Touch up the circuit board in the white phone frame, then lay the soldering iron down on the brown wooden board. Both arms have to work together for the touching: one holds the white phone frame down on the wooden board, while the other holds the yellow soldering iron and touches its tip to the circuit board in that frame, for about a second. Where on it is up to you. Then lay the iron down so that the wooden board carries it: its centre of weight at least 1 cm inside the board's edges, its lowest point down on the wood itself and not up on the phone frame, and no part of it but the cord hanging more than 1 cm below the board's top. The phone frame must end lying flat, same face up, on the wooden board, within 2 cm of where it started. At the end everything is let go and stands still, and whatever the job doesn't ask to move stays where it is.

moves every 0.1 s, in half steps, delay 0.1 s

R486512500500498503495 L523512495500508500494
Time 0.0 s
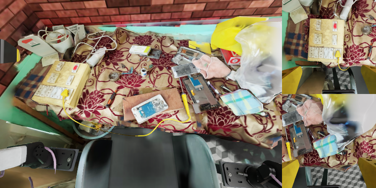C563 R616561297504588547600499493094 L394561313503589546600501493095

R469526500499498504495 L544524491501516499494
R455538499500498506489 L567534485501524499485
R443536499504498507491 L572532485507526499488
R443534499506500509495 L575528488509526497493
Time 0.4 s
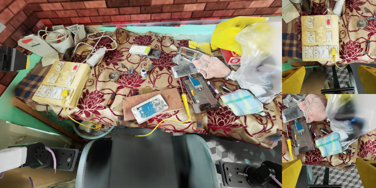C563 R610568297500590544600502496082 L404567310508590543598500481078

R460520502507502507500 L552518496509518497500
R460522505507504507490 L554518501509516497488
R456528506507504507490 L559524498509518497488
R446536502506502509495 L574532492509524497493
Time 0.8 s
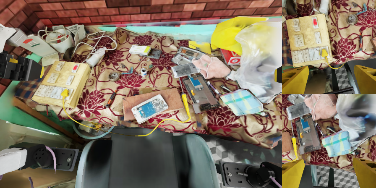C563 R603574297496590544600505498072 L414573308514589542595500468067

R458524502507502507500 L557520495509518497500
R459522507507504507491 L555518499510516496488
R455526508507504507491 L561522499510518496488
R446536505506502509494 L572532494510522496493
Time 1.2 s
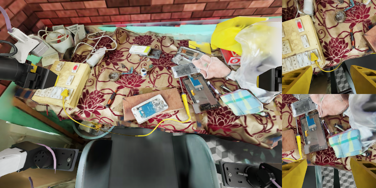C563 R595580296492590544600509500064 L424578305520589541590500456055

R459528504506502509500 L558522497509518494500
R459524507506504509490 L558518499509516494488
R455524508508504509491 L564518499510518493488
R442534506507502510495 L578528494509524494493
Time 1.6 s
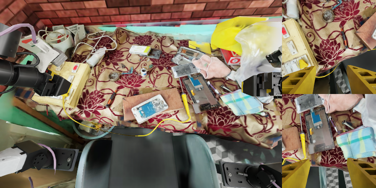C563 R588587296489590543599512501056 L433583303526589539584499446046

R458526505506502509500 L561524497507518496500
R459524509507504510490 L561522502509518494488
R455524511507504510490 L568526501506520494488
R443536508506502511495 L578536497506524494493
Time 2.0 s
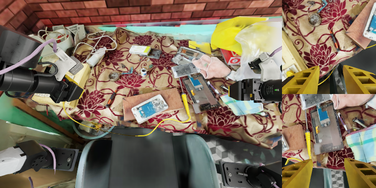C563 R579594296484589542599516503045 L444589300532587536575500434032

R455528508506502509500 L565528498504520496500
R456530512506504509491 L564528499506520494488
R452534514506504509491 L571526498507522493488
R443542511504502510495 L581534494506526494493
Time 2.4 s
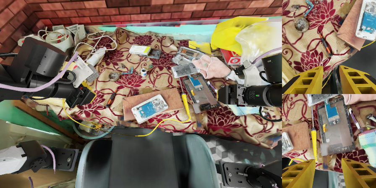C563 R571600295480588543598520505036 L454595298536587533567500426020

R455534511503502509500 L569528494504522493500
R456532512504504507492 L568528498504522493490
R453536515506504509492 L572530494506524492490
R446548511503502509495 L584538491504528493495
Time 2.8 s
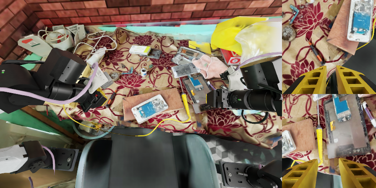C563 R565606295477588542597523507031 L463600297540587529559500419012

R459538509503502509500 L568532490504524493500
R462538512504504507495 L564536494504522493500
R463536514507504507500 L559540495504518493500
R460542511506502506500 L561546494504518493500
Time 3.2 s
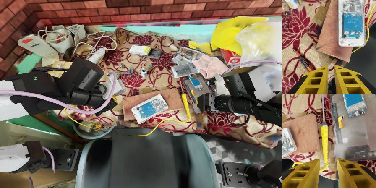C563 R558614295474587541596526507025 L473607295543587525550500413009

R466540511504502504500 L557544492503518494500
R474524514506504506500 L544526496504514493500
R480516514507504504500 L535518502504510493491
R486514511506504503500 L528518500504506493491
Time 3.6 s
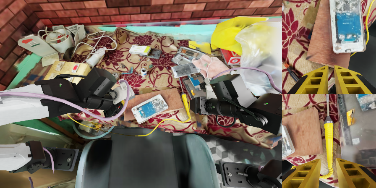C563 R554621295472587540596527508024 L479614293545586522544500410005

R487516507 L523522497501506496500
R490518504 L518524496
R491516503 L518520499
R493514504 L516518499
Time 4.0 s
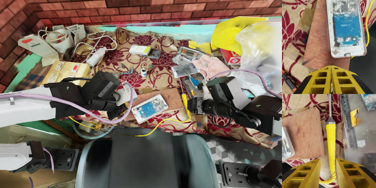C563 R552623296471586542596528508024 L482617293546586522542501409000

R493514504 L516518499
R494516503 L514518497
R496512501 L513514499
R499508501 L508510500
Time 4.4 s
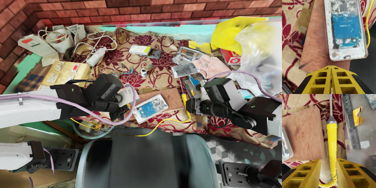C563 R551625296471586542596528508024 L483620293547586522541501409000

R499504501 L506506500
L506506500
R500504500 L503506500
R500504500 L503506500
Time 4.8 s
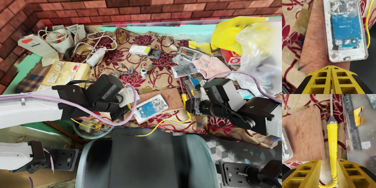C563 R551625297471586543596529508024 L484620293547585522541501409000

R501504499 L501506499
L501504499
hold
hold
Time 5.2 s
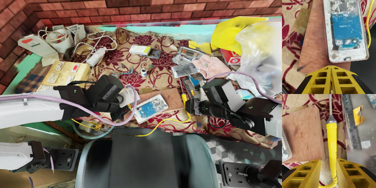C563 R551626296472586543596528507024 L484621293547585522541501409000

hold
hold
R500502497500500492500
R500504494502498482500
R502504490503498469500
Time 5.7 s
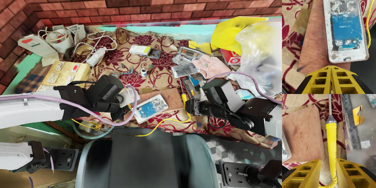C563 R551627296474587543597525508024 L484621293548585522541501409000

R504500490505500459500
R507494496506502458500
R511492497506504460500
R518494502503506472500
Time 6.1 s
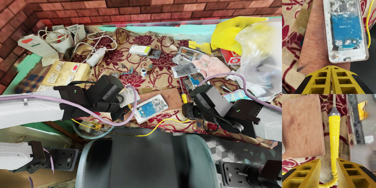C563 R549628293489589544599507511024 L484621293548585522541501409000

R518492502502506482500
R515492504502506490500
R508490506502504493500
R503490506
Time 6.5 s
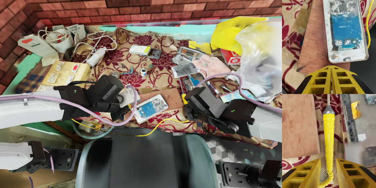C563 R551628293496589545600500509024 L484621293548585522541501409000

R501490504
R501490504
R501496501
hold
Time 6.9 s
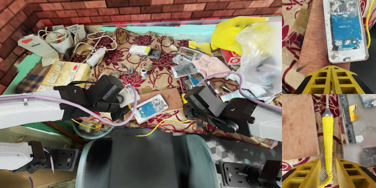C563 R552627294497589545600498509024 L484621293548585522541501409000

hold
hold
hold
R496504501 L511506503
R494510503 L523512506500502500500
